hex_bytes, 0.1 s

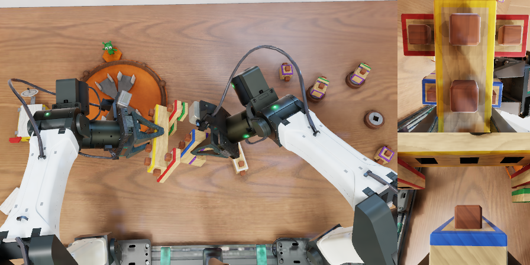R -9 709 211, -81 56 -19, -2 30 96, 31. L -95 681 225, 86 49 15, 44 -86 28, 31. Camera 887, 0 95 32, 100 0 0

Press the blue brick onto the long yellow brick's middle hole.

82B806810825803809FFF800800800800800800FFF
